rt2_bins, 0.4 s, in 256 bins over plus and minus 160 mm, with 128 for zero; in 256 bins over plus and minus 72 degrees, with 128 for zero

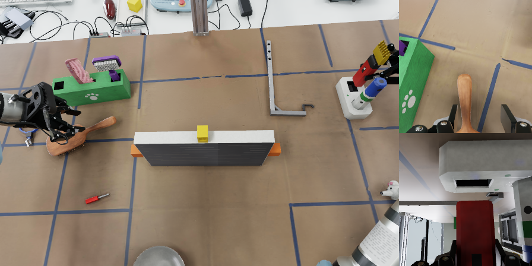R 701 -519 116, -2 93 -36, -100 -2 1, 43. L 554 373 151, 26 -41 -87, -94 -32 -13, 52. Camera 203 -18 813, 41 4 -91, -2 -100 -6

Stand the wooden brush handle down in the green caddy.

0 128 128 129 128 128 128 246 133 139 108 125 131 129 101
